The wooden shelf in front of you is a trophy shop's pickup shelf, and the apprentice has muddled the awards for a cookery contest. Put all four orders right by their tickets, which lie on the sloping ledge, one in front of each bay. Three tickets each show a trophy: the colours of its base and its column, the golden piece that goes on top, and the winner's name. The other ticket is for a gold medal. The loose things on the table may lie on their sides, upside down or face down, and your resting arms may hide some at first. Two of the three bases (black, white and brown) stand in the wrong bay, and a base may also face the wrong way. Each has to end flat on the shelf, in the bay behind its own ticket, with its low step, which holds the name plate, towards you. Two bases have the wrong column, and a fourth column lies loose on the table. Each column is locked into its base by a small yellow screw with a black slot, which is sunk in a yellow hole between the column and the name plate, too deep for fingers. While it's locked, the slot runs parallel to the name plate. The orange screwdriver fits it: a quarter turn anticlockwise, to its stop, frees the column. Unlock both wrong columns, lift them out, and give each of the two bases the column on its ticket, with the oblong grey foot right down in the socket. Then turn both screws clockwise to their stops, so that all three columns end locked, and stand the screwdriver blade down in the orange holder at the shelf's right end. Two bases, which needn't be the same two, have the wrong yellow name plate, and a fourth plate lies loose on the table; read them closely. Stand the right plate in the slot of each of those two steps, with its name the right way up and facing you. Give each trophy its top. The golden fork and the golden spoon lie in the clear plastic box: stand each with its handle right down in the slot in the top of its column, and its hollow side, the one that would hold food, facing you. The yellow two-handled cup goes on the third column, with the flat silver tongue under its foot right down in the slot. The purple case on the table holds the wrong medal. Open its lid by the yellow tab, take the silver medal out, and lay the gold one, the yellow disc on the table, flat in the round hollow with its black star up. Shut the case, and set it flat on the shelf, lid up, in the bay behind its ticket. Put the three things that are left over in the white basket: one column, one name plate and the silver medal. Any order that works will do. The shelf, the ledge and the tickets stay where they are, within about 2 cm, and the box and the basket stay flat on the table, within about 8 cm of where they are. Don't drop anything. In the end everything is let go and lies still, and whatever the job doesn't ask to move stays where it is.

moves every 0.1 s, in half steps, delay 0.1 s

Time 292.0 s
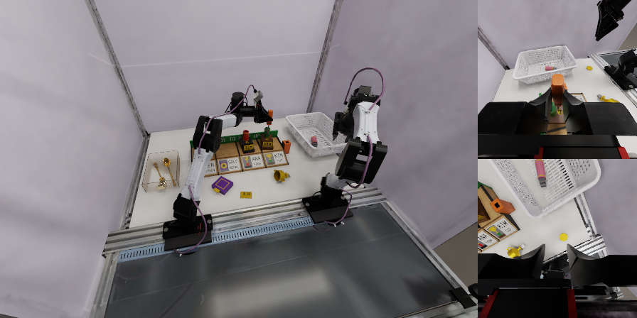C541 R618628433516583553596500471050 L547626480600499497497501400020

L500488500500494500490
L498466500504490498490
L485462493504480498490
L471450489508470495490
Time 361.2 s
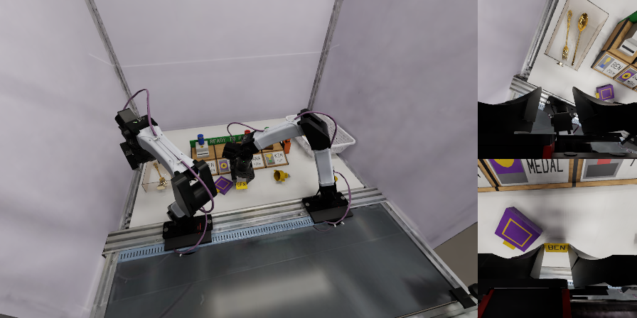C541 R501673412482591539597509523053 L411628394464581546579500562070

R426404588597458531490 L496504500
R430402589595466525490 L496504502
R415394597590484519490 L496504502
R397388602588500514490 L496504502
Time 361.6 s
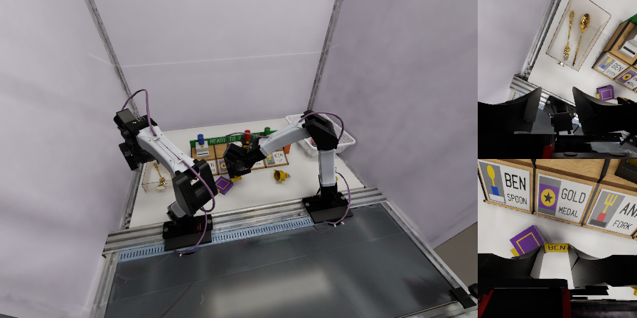C541 R496670422467572562590503544053 L411628394464581546578500562070

R372384609586514512490 L496504502
R354392613583524510490
R358392606579528508490
R367388599575528509490
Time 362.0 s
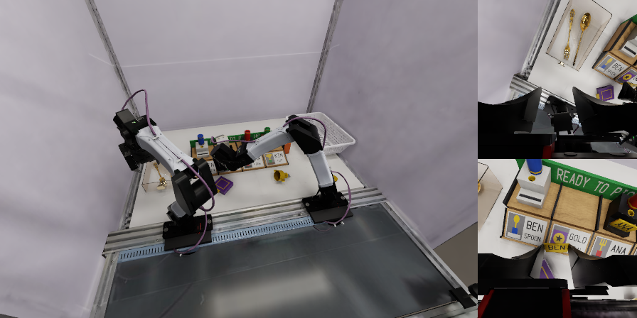C541 R475663439469541586591486539053 L411628394464582545578500562070

R388392587565528510490
R405398578557526510490
R430414561545524512490
R447424551535522513490
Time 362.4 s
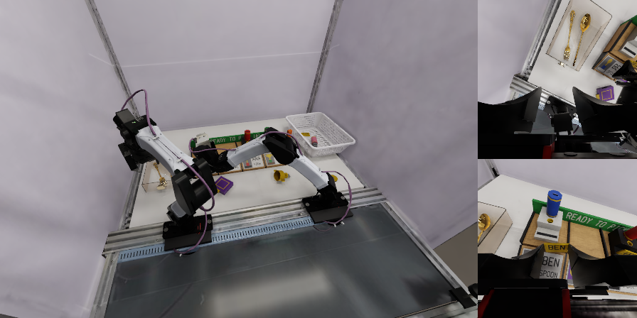C541 R459658448475518595593478529053 L411628394464581545578500562070

R469446535525516512490
R480460524517512512490
R489472513511508511490
R491478507507506511490
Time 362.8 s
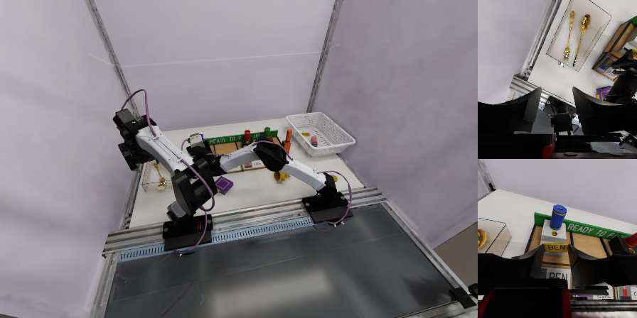C541 R454657454481506598595476520053 L411628394464581545578500563070

R492478505505504510490
R494478503503502508490
R494478503503500506490
R494478503
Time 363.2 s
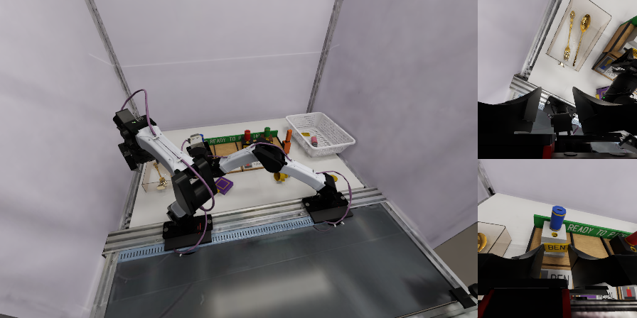C541 R454657454482504598596478518053 L411628394464581545578500563070

R494478503
R494478503
R494478503
R494478503503500506490
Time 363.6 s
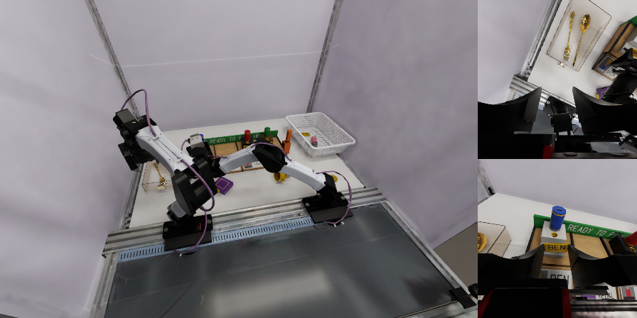C541 R454657454482504598596477518053 L411628394464581546578500563070

R494480503501500506490
R496484500
R498492500
hold
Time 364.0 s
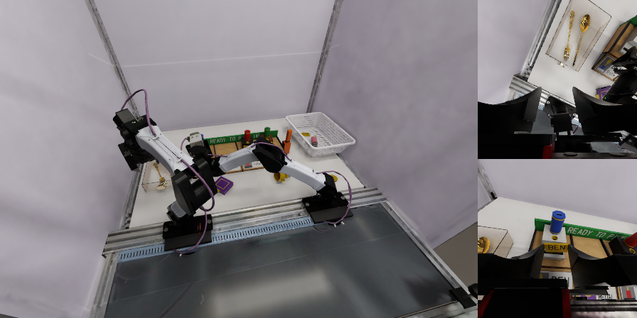C541 R453655454482503598596479518053 L411628394464581546578500563070

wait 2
R495504494
R491508491498498496490
R491510491
R493516495
R498524496
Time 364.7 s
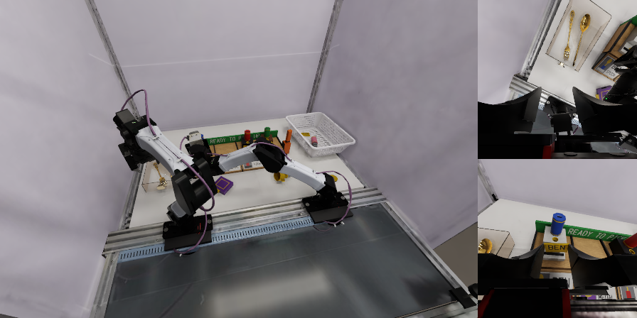C541 R452654455482503598596480518053 L411628394464582545578500563070

R497526494
R498524496
R498522496
R500520498
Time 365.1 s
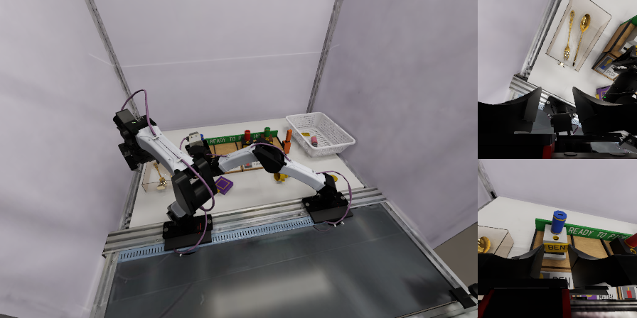C541 R452655455482503598596479518053 L411628394464582545578500563070

R500520502
R500518502
R500518502
R498518500
R498518500
R496520502
R496520502
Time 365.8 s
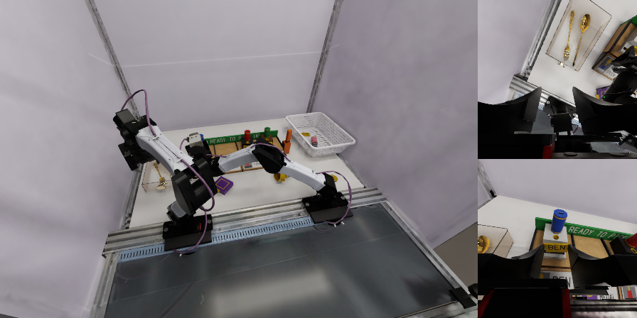C541 R452656455482504598596478518053 L411628394464582545578500563070

R496516502
R496510502
R496510502
R494510503
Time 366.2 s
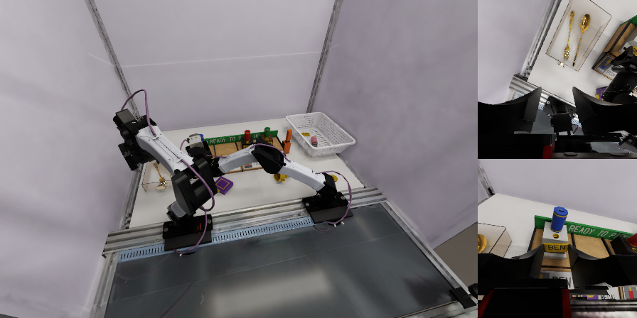C541 R453658455483504598596478518053 L411628394464582545578500563070

R492508499
R489506493
R487500493
R489498493
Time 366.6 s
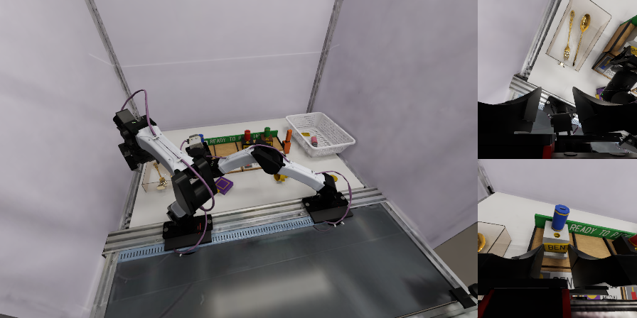C541 R452659455482504598596478518053 L411628394464582545578500563070

R489500495
R491502495
R494502497499498506490
R496504500497498510490
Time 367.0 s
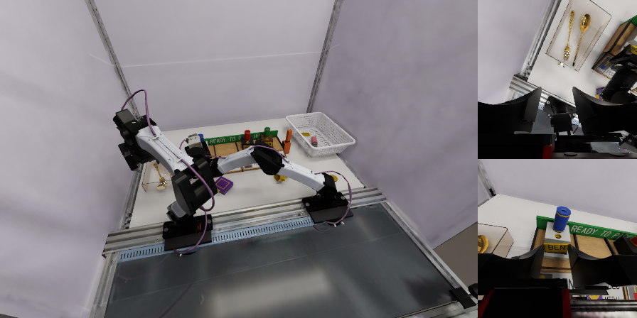C541 R451659456482504598596479518053 L411628394464582545578500563070

R500504500497498514490
R502506500496498518490
R504508498496498518490
R506504497496498520490
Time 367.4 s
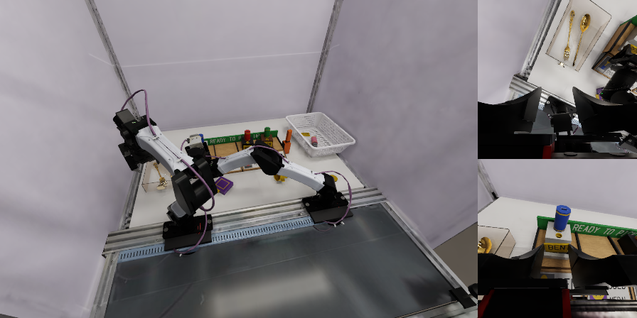C541 R451660456482504598597484518053 L411628394464582545578500563070

R506496497496498520490
R508496497496496517490
R508496497495496515490
R508496497497496510490
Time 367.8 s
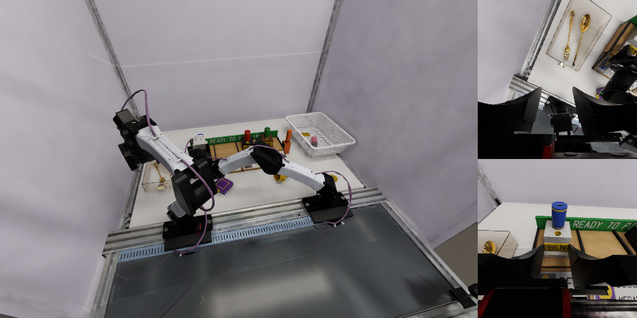C541 R452661456483503599598495517053 L411628394464582545578500563070

R506496497497496506490
R506494497
R506494497
R504494498
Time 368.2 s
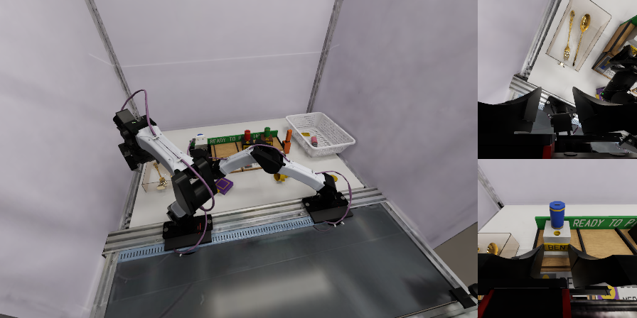C541 R452661456483503598599500517053 L411628394464582545578500563070

R504494498
R504496498
R504496498
R502496498
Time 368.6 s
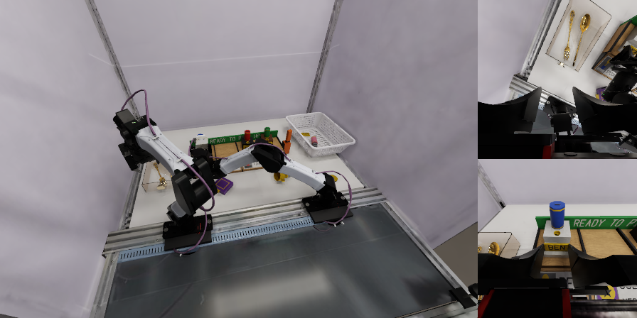C541 R452661456481504598598500519053 L411628394464582545578500563070

R502496498
R502496500
R502496500
R502496500
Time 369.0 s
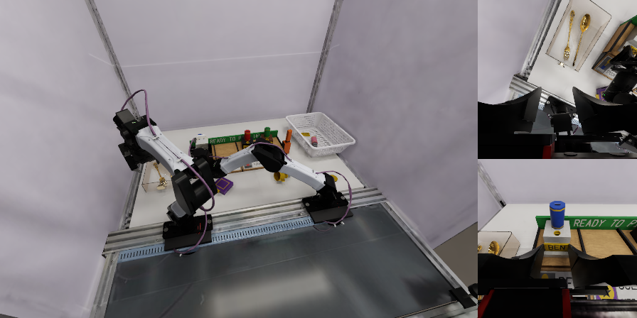C541 R452661456480504598598500520053 L411628394464582545578500563070

R502496500
R502496500
R502496502
R502496502
R502496502
R502496502
R502496500
R502496500
hold
R502496502
R502496502
R500496500
hold
R500496500502502500517 L500500500500500500460
R500496502502502500517 L500500500500500500460
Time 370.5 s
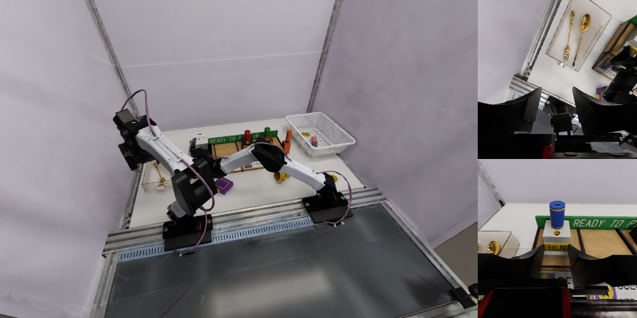C541 R452661456480505598598499520053 L411628394464582545578500563065

R500496502502502500517 L500500500500500500464
R496496500 L500500500500500500492
R494496501 L500500500500500500495
R492496499501498506500
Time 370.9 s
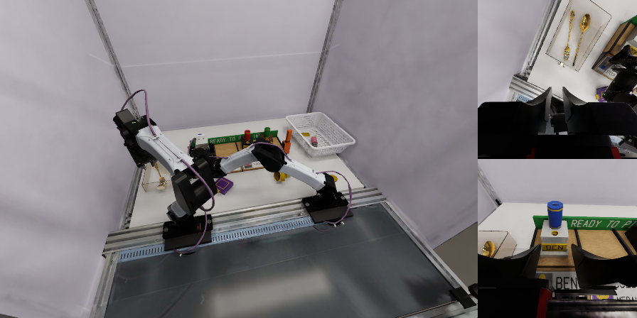C541 R453661456482504598598496518069 L411628394464582545578500563025

R492496501501498506500
R492496499501498506500
R494500499
R496504498
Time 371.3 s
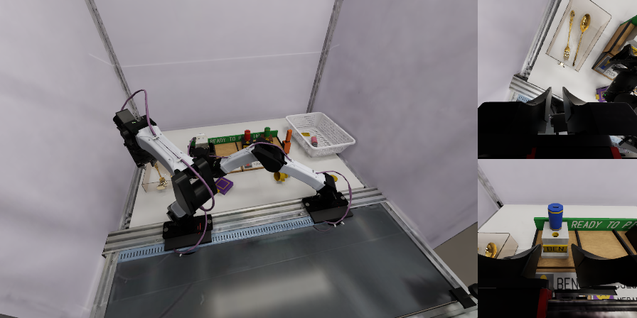C541 R453660456482504598598498518069 L411628394464582545578500563025

R503508468 L537518506502510482500
R510510439498500502500 L572538515504520463500
R525512423494498499500 L611564521507530443500
R540508416490496497500 L635578525507536429500
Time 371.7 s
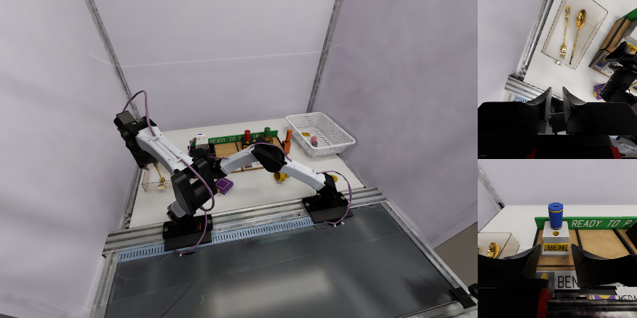C541 R453661453482504598598499518069 L414631395472584547580493560025

R573484441482498500500 L651586527508540421500
R604468474478502498500 L658584531510542417500
R638464493472504497500 L660582535512542414500
R654472495469502493500 L659578541516542414500
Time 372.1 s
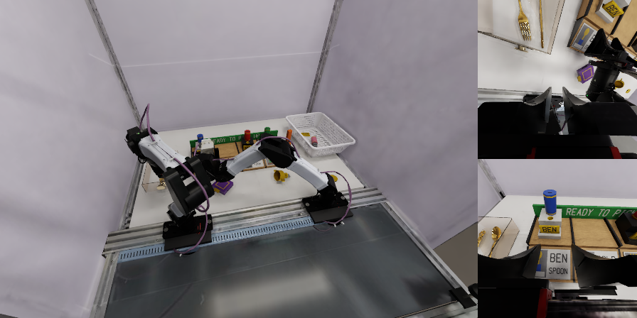C541 R462659443479511597598499521069 L435647397513587549581463545025

R668486494465500487500 L651574542516538418500
R676498489460500484500 L645568542518536420500
R681504482458498480500 L624560534515530430500
R687506480458498478500 L605554528512526441500
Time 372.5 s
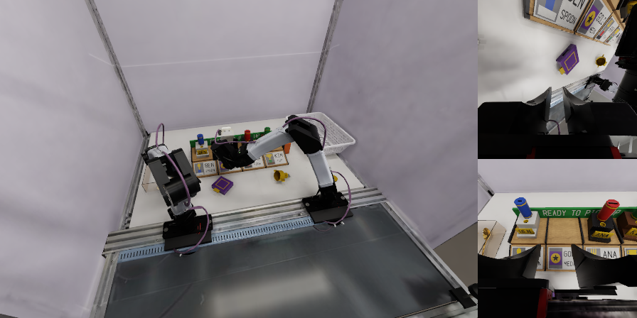C541 R486649444480525595598502520069 L457663399555573541567433531025

R692508475456496478500 L569546523512518459500
R694510473455496476500 L544542518511510473500
R694512471453496474500 L523528514510504483500
R694514469453494472500 L517520506507502487500
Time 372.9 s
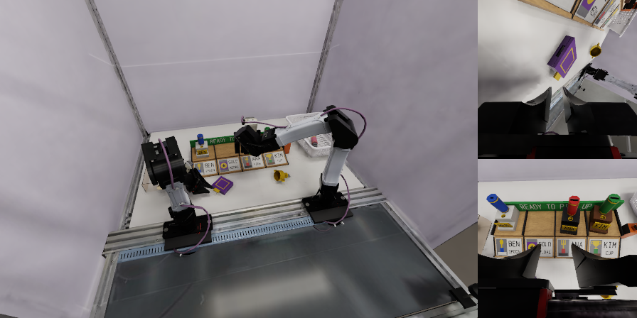C541 R512642443480541589598503520069 L468673400571561534555421527025

R694520465451492471500 L513504507505502491500
R695526459449490469500 L512496503503502492500
R693526455449486467500 L512490501503502492500
R686526450447482467500 L512490499501502492500
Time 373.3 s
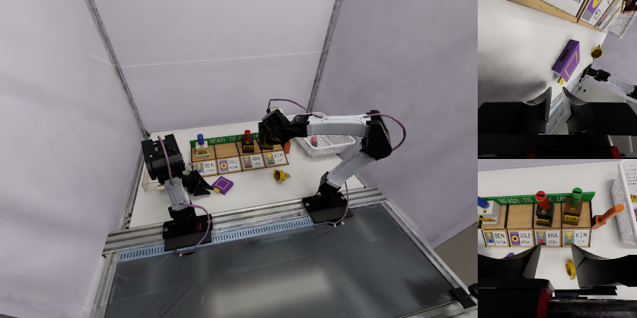C541 R543633442482557580598506518069 L468676401572560536554420525025

R680526448447480469500 L514488497501502490500
R672524447447478471500 L514488497499502490500
R648514453451480477500 L512490497499502492500
R627498459458480484500 L510492495499502494500
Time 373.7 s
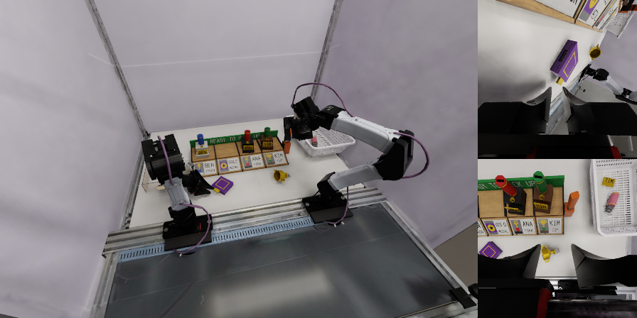C541 R569631441487570571599502516069 L469675401573558536553419524025

R593496465467482489500 L506496495
R569502469471484493500 L502498498
R541508472475484494500
R526510475480484496500
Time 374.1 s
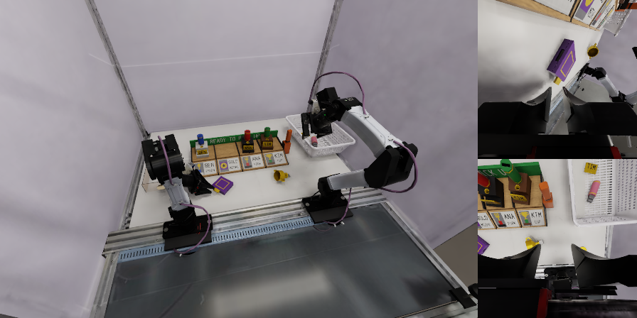C541 R586627439491577563599500514069 L470674401574556536551417523025

R516512480482486498500
R513514485482488498500
R515512487484492498500
R515510490484496500500
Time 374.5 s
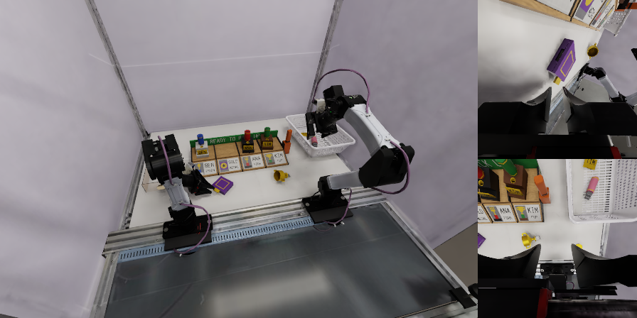C541 R590626438491579560599499517069 L470674401574556536551417524025

R509512491486496499500
R503512492488496501500
R495516490488494501500
R495516490488494501500
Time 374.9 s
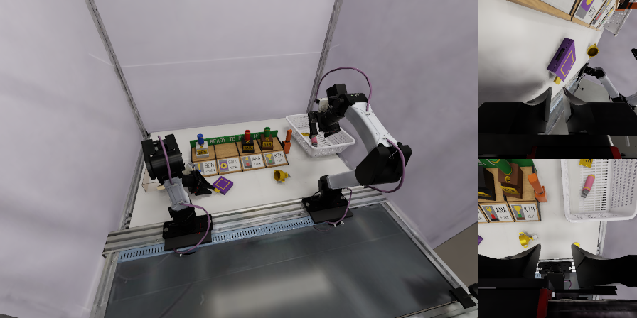C541 R593626438492580559599499516069 L470675401574556536551417524025

R495514490488494501500
R495514492490496501500
R495512492492496501500
R497508494494498501500
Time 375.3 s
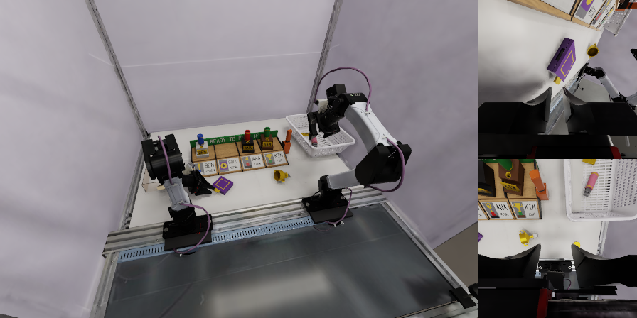C541 R592627437490582556598499518069 L470675401574556536551417524025

R500506496
R500504498
hold
hold
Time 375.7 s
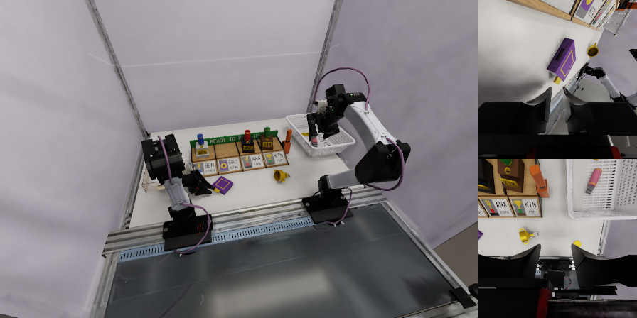C541 R592628437490583555598500519069 L470675401574556536551417524025

hold
L504504504
L509508507
L513510511
L515514511
L515516509
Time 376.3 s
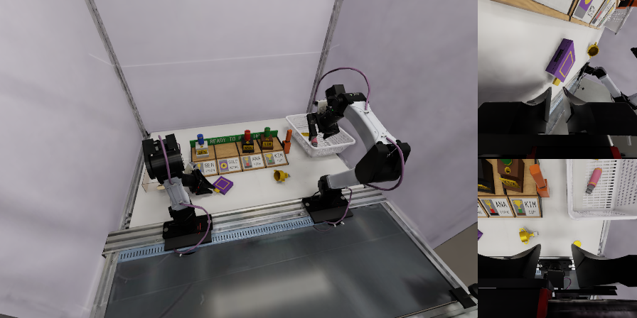C541 R592628437490583555598500519069 L471675401575556535552417522025

L515516509
L515516509
L515516511
L513516507
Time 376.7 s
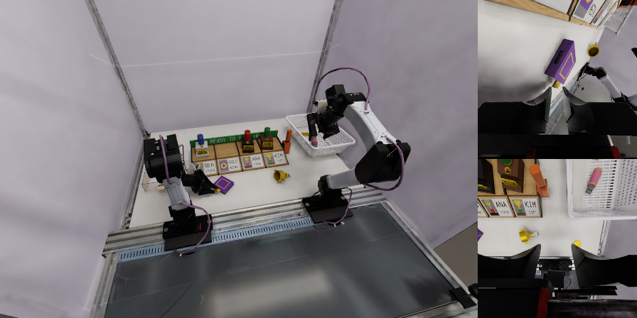C541 R592628437490583555598500519069 L474676402576556534551417523025

L509514505
L504510504496494502500
L500506502492494505500
L500500502489492507500
